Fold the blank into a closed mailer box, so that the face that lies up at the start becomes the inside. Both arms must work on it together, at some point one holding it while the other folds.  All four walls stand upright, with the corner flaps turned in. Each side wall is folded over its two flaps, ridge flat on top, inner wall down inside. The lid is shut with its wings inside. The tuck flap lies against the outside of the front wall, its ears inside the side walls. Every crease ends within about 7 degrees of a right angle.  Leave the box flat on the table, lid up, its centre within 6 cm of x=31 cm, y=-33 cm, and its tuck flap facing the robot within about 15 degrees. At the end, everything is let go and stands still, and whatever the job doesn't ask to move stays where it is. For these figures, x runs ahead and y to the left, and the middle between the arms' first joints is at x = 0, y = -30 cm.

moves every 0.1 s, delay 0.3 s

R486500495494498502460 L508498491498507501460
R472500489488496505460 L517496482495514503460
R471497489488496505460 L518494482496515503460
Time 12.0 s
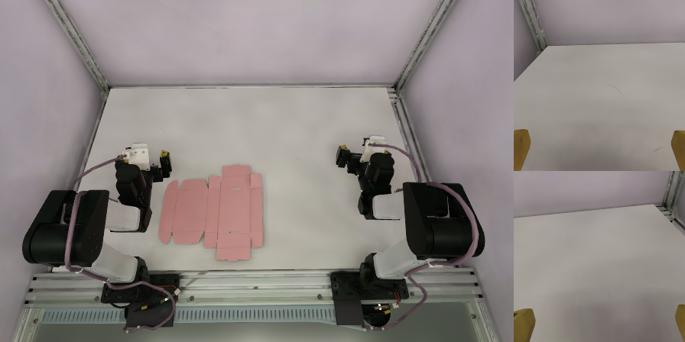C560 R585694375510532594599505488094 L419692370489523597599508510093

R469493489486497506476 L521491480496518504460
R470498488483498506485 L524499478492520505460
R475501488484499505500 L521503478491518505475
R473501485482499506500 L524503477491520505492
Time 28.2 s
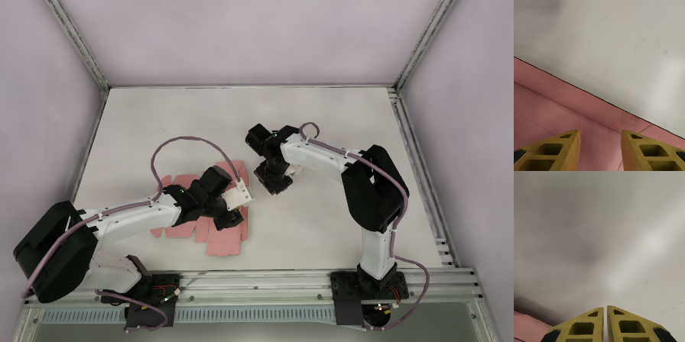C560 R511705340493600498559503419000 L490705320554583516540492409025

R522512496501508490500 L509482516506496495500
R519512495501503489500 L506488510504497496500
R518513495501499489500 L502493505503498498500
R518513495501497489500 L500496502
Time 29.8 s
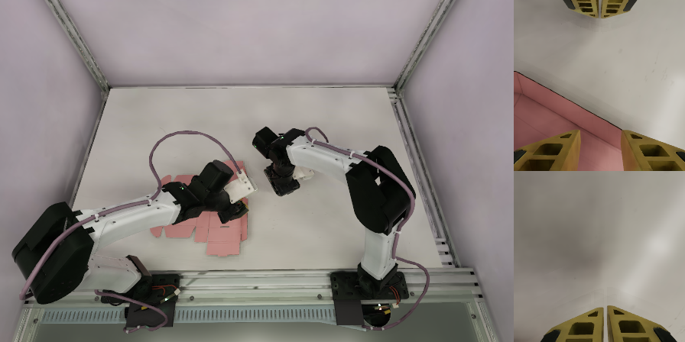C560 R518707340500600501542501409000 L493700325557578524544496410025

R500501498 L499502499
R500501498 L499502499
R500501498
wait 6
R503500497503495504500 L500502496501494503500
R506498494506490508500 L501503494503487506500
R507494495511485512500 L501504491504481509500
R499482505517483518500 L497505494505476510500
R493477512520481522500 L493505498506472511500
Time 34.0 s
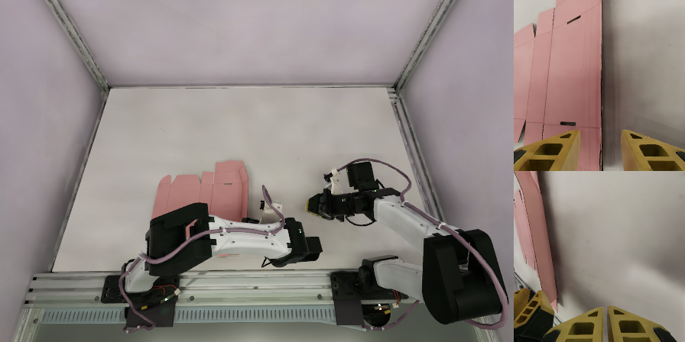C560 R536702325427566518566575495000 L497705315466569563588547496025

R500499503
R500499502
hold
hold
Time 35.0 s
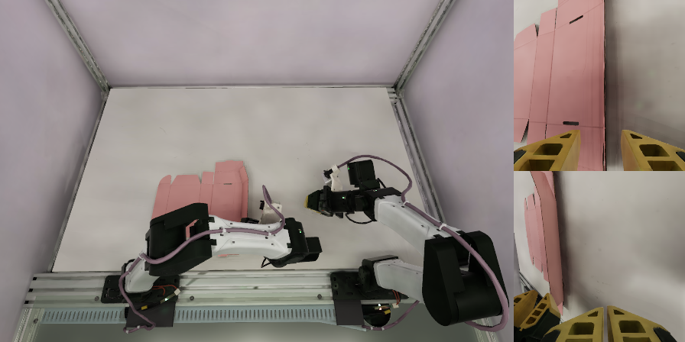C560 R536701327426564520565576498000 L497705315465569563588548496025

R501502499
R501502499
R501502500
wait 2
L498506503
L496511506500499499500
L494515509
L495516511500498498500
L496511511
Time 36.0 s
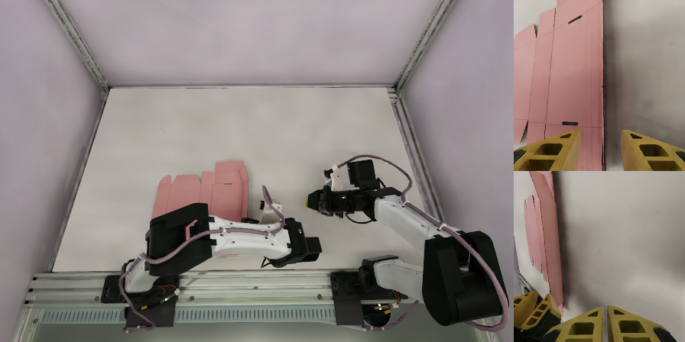C560 R536701327426564520565576497000 L496706315466570563588548495025

L496509511
L497507510
L496508510
L495508511
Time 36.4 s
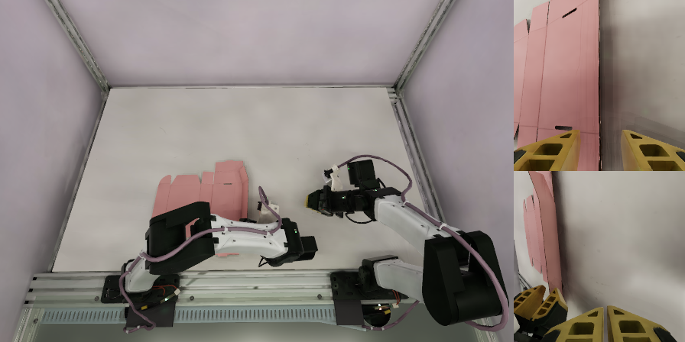C560 R536701327426564520565576497000 L495710316466570563588547495025

L495506510
L496503508
L498501507501499500475
L498501506501499500475
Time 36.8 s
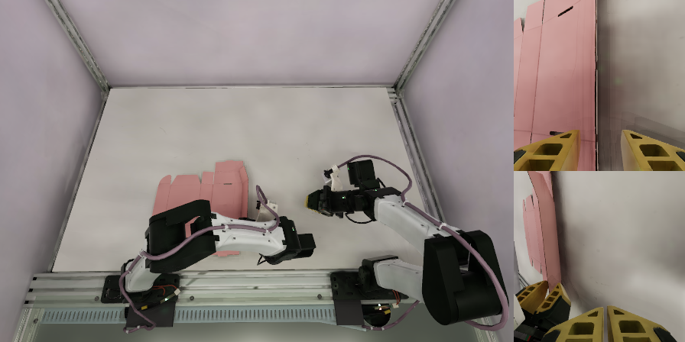C560 R536701327426564520565576497000 L494712318466571562588547495025

L497501506501499500491
L497501506
L497500505
L498499504
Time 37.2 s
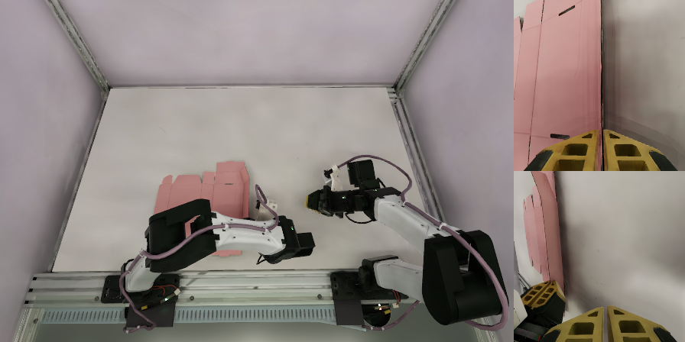C560 R536701327426564520565576497000 L495712318467571562589546495001

L499499502
L499499502
L499500501501500495500
L498500501501500489500
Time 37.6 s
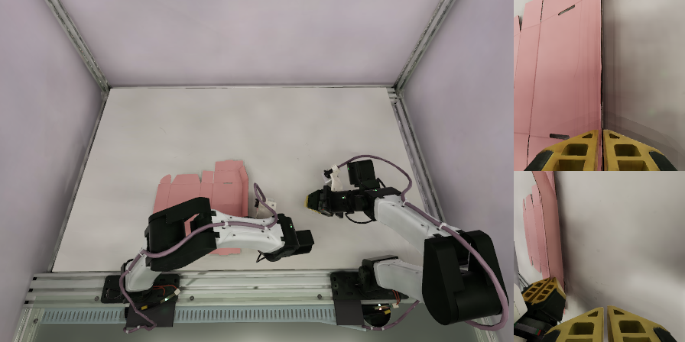C560 R536701327426564520565576497000 L494713319466571562589546496001

L499498501501500483500
L503497500500499477500
L508498500499499475500
L512498499498500474500
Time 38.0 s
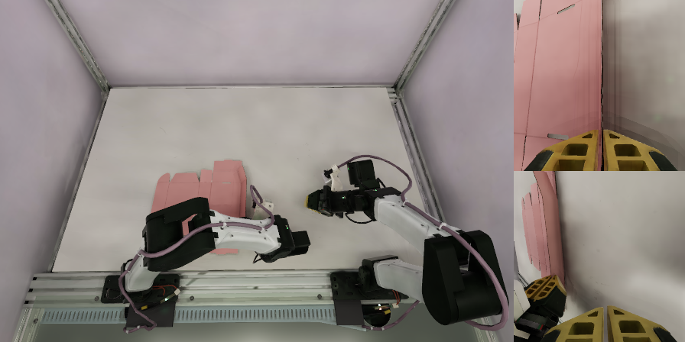C560 R536701327426564520565576497000 L492714319468570563589545496001

L513499499498500473500
L513501499497500473500
L514502498497500473500
L514503498497501473500
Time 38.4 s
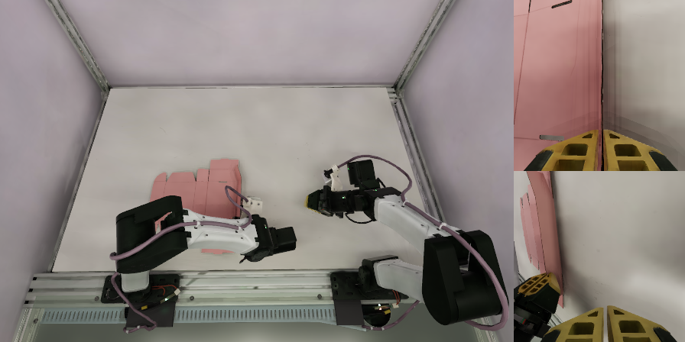C560 R536701327426564520565576497000 L490713320480574564596528497001

L515503498497501479500
L517503498496501484500
L517503498495501489500
L516503497495501491500
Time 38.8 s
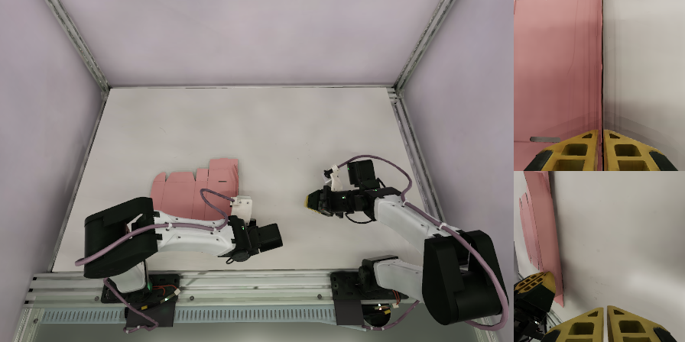C560 R536701327426564520565576497000 L489712320497576565600507497001

L515503496496501491500
L515503496496501491500
L515503496496501491500
L514503496496501492500
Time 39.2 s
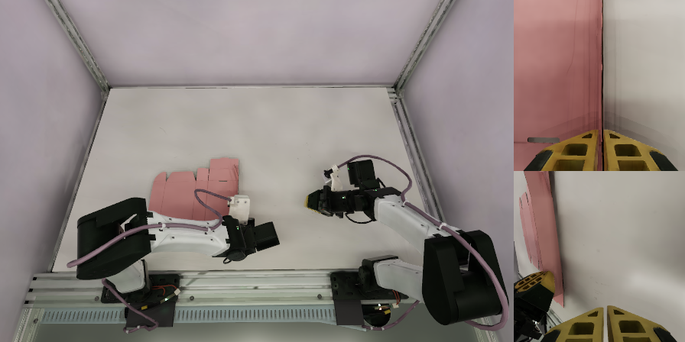C560 R536701327426564520565576497000 L490712320498576565600505497001

L514503496496501492500
L514503496496501492500
L509502497496500492518
L504501498496500492518
L501499499496500493513
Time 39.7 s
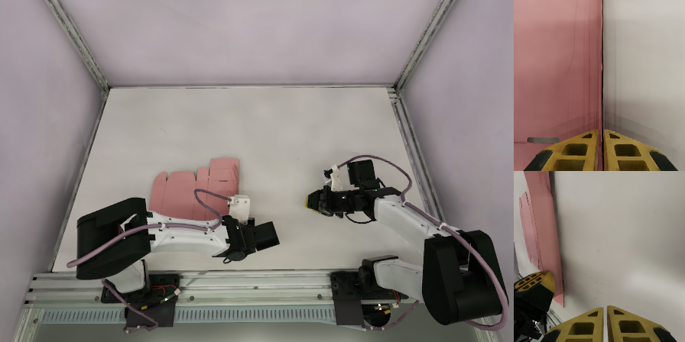C560 R536701327426564520565576497000 L490712320498576565600505497001

L501494500498500494500
L505492500499501494500
L507493499499501495500
L507495502499501495500
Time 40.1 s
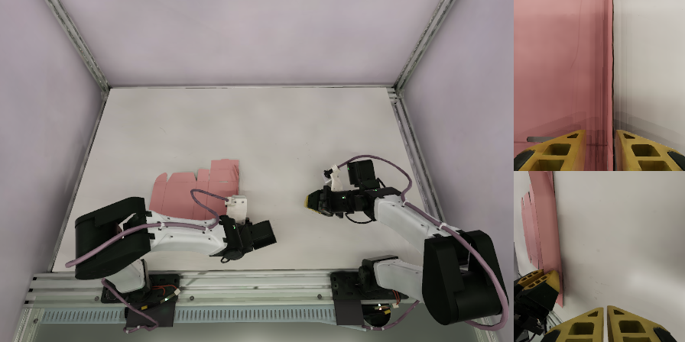C560 R536701327426564520565576497000 L488714320499578563600503499017

L507495505499501495500
L507495505499501496500
L508496505499501496500
L508496505499502496500
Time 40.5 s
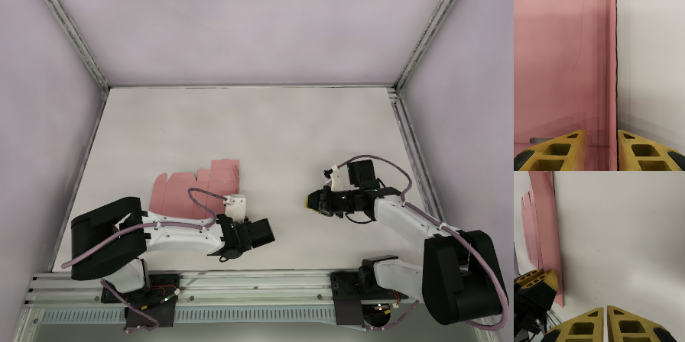C560 R536701327426564520565576497000 L488713321500578563600501499017

L509496505500501496500
L509496503500501496500
L509496501500502496500
L509496500499501496500
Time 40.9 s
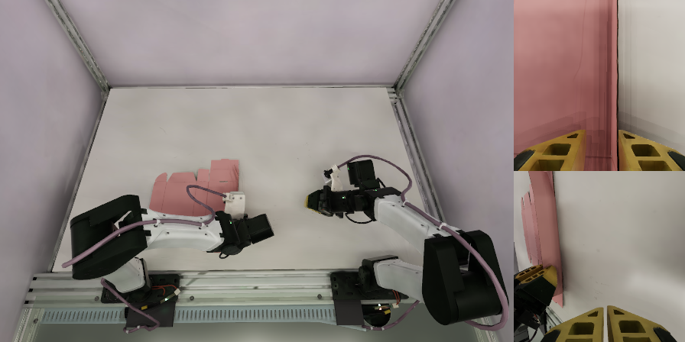C560 R536701327426564520565576497000 L488713323500578563600501499017

L508496500499501496500
L508496500499501496482
L507496500500501497482
L506496501500501497495
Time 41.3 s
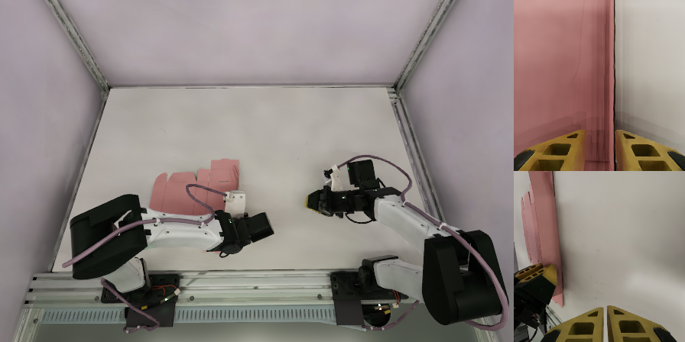C560 R536701327426564520565576497000 L488713323500578562600501499017

L505496501
L505496501
L504496501
L503497501
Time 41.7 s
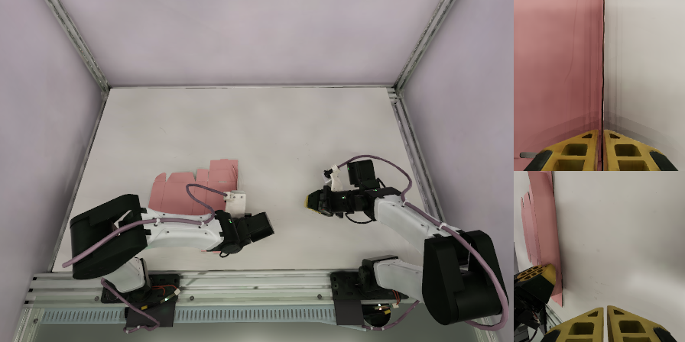C560 R536701327426564520565576497000 L489713323502579562600499498001

L502497501
L502498501
L502498501
L501498501
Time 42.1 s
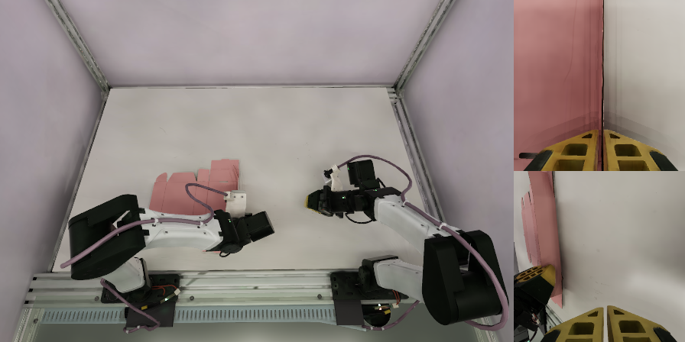C560 R536701327426564520565576497000 L490712323503579562600498498001

L501498501
L501498501
L501498501
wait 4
L499499500
L499497500
L500498499501506501500
L501499498501513501500
L502501497501519501500
L499506496500523502500
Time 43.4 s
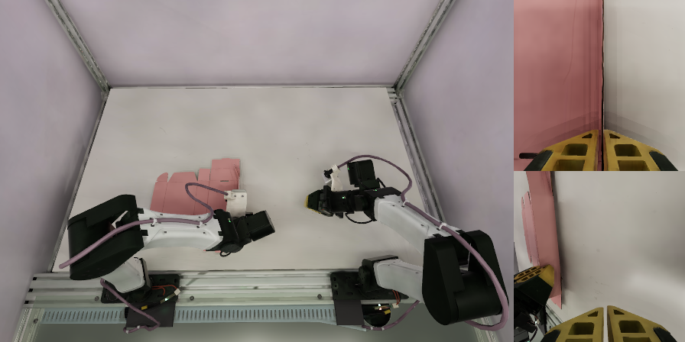C560 R536701327426564520565576497000 L491711323505578562600497497001

L499509496499524502500
L502509496499525502500
L505508497500526501500
L506508497500527500500
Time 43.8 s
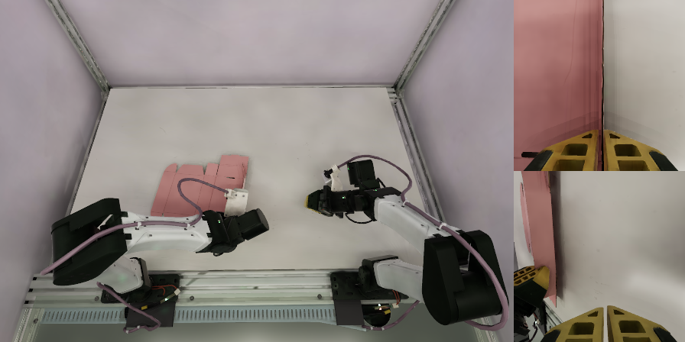C560 R536701327426564520565576497000 L491710323516577562598497479001

L506508497500528500500
L506507497500528499500
L508505497500528498500
L508505497500529498500
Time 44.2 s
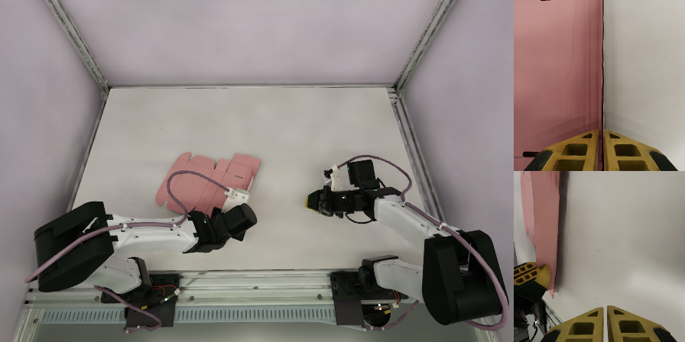C560 R536701327426564520565576497000 L490711323528577557591498458001

L509505498500529498500
L510505497500530497500
L510505497499530497500
L510504497499531497500
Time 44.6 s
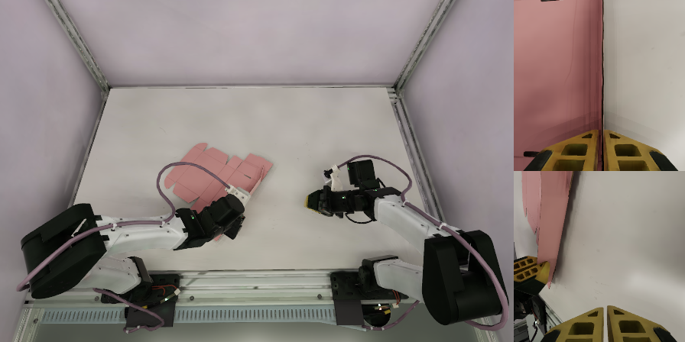C560 R536701327426564520565576497000 L489711324538578550581499441001

L510504497499531496500
L511504497499531496500
L513504498499532496500
L515504500499532496500
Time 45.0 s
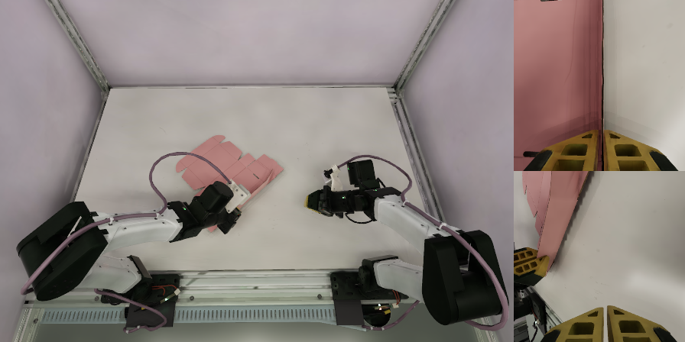C560 R536701327426564520565576497000 L488711326549578539563499422001

L517503502499532495500
L515504500498532496500
L513506497497531496500
L511507494496528497500
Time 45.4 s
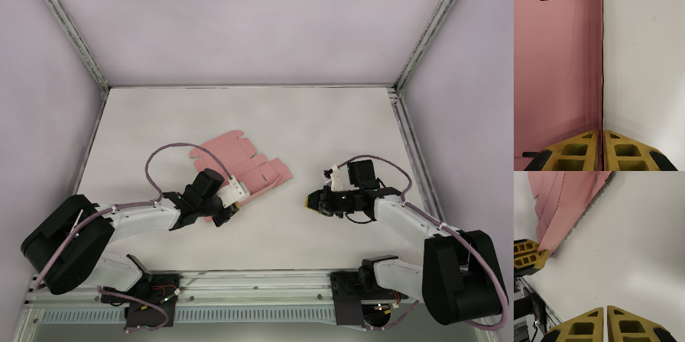C560 R536701327426564520565576497000 L488711330558577527543499410001

L509507491495525497500
L509508490494522497500
L508508490493521497500
L507509491493520497500
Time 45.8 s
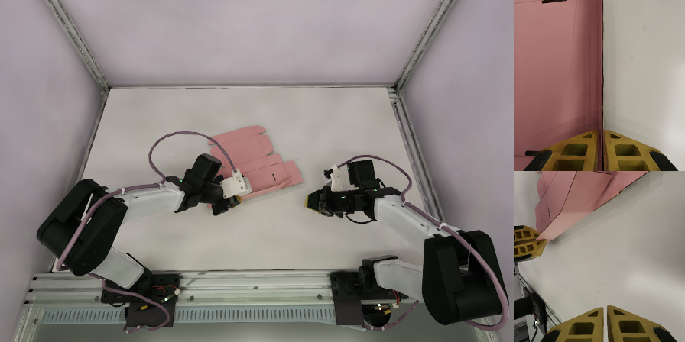C560 R536701327426564520565576497000 L489711334563576516524501403001

L506509490493518497500
L505509487493513497500
L504509484492509497500
L504509484492507497500
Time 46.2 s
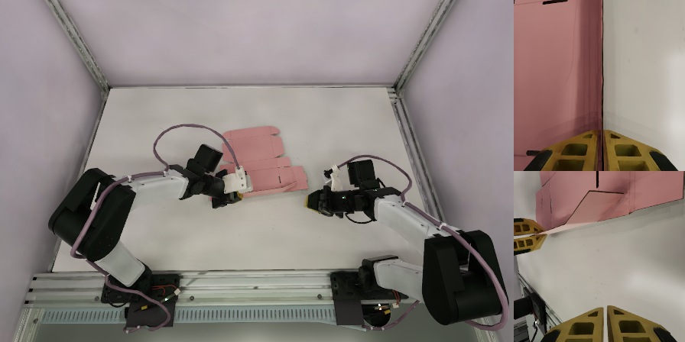C560 R536701327426564520565576497000 L489710336565576507508501400001

L504509485492505497500
L504509487492504497500
L504509487491504497500
L503507488492503498500
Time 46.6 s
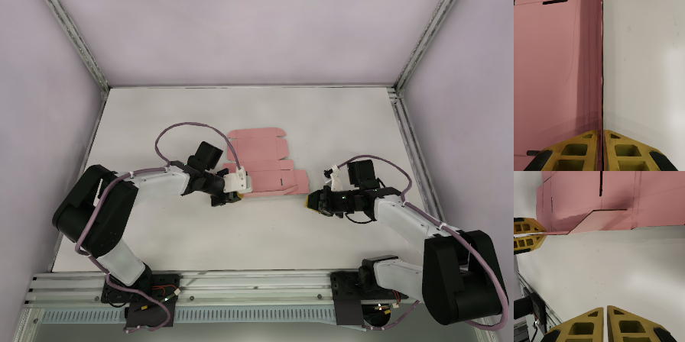C560 R536701327426564520565576497000 L489710336565576503502502400001

L503504491495502498500
L502500495497501498500
L502500498
L501501499
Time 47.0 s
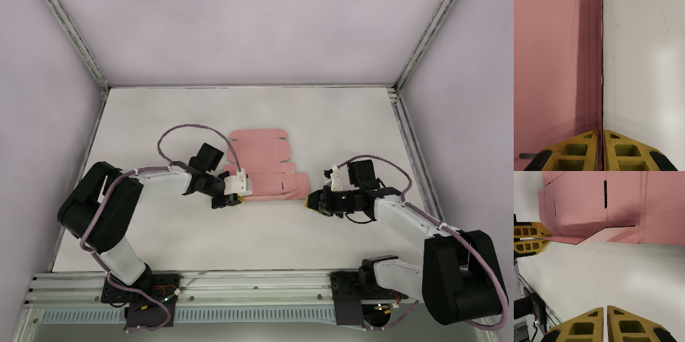C560 R536701327426564520565576497000 L490712333566575496499496400001

hold
hold
hold
hold
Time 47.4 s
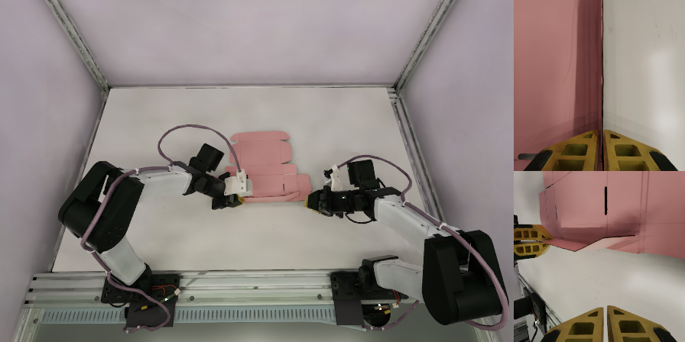C560 R536701327426564520565576497000 L490712332567574495498494400001

R498507503
R495514506
R493518511
R490518516504500501500
R490512521505500501500
R491508525506500500500
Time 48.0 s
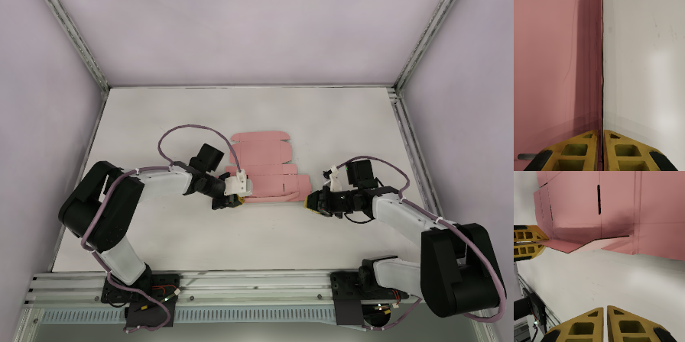C560 R535705327426565517565576494000 L490712332567574495498494400001

R489502528506500500500
R486497532507500500500
R483495531507501500500
R482497527506501500500
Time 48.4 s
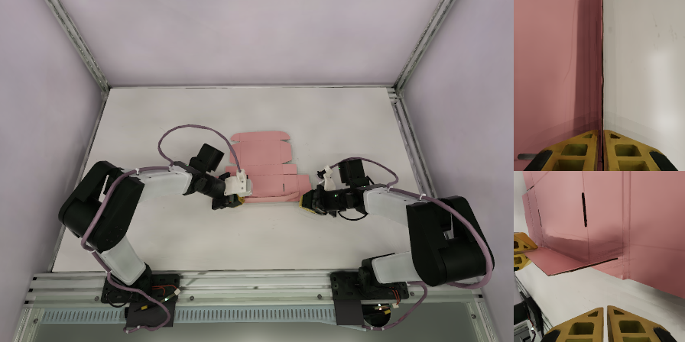C560 R533709331426565516565576493000 L490712332567574495498494400001

R481498525505501500500
R481498525505501500500
R487497521505502500500
R493497515505502500500
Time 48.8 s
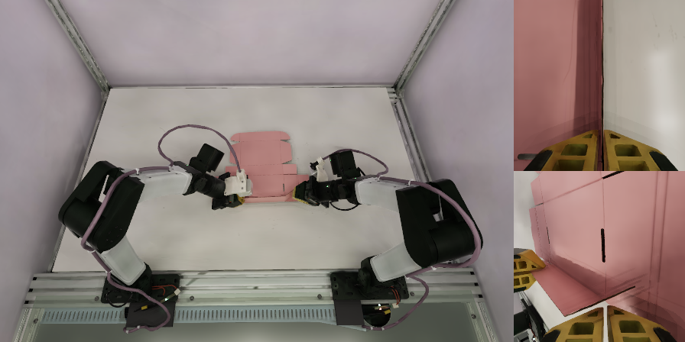C560 R527709338426565516565576495000 L490712332567574495498494400001

R497498510505502500500
R498499508504501500500
R508494510502498497500
R518490512500495495500
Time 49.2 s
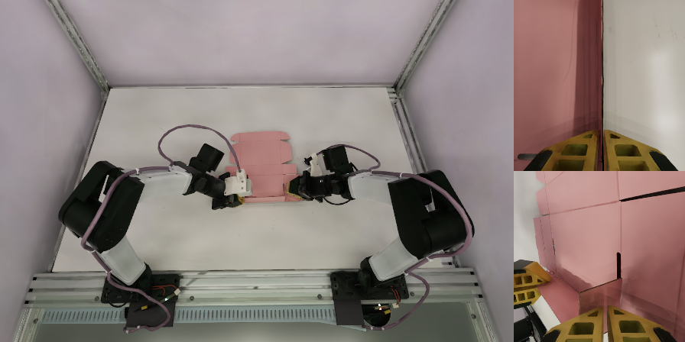C560 R525709341426565517565576494000 L490712332567574495498494400001

R524489516495490491500 L499500500
R528495513488486487500
R522503508482482485500
R517508502478480483500 L499499500501500499500
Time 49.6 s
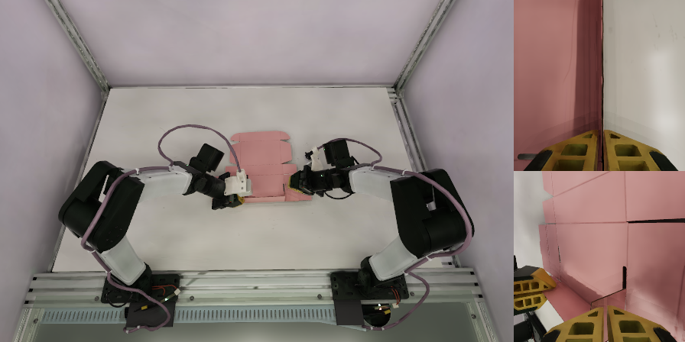C560 R527705347427566518566575497000 L490712332567574495499494400001

R515510498478481483530
R516510494479483484530
R515509489480485485520
R513508482483489489500
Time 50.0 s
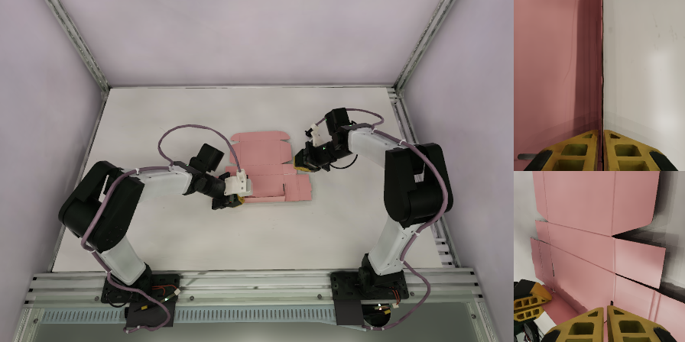C560 R531702362436576502576564502010 L490712332567574495499494400001

R512506482484491491500
R512505483485492492500
R510504489487492492500
R509505489488493492500 L500500498
